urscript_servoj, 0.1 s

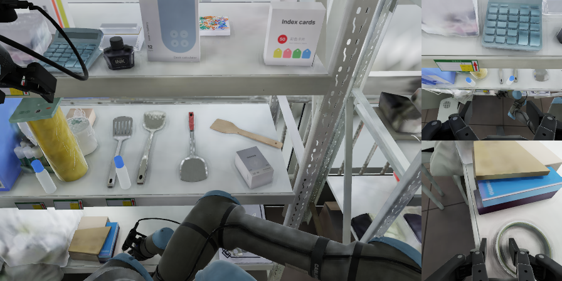R joints -33 -196 -54 17 102 -14, 491 337 15, 17 62 -77, 97 -26 0, 39. L joints -45 -53 -110 -85 73 40, 370 343 903, 49 3 -87, 3 -100 -2, 87. Camera -112 1 1228, 74 -2 -67, -2 -100 0
servoj([-0.5688, -3.4155, -0.9454, 0.2959, 1.7734, -0.2458]) # right
rq_move(141) # right
servoj([-0.7814, -0.9271, -1.9150, -1.4866, 1.2671, 0.6939]) # left
rq_move(2) # left

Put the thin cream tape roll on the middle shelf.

servoj([-0.5688, -3.4233, -0.9352, 0.2936, 1.7737, -0.2457]) # right
rq_move(140) # right
rq_move(0) # left
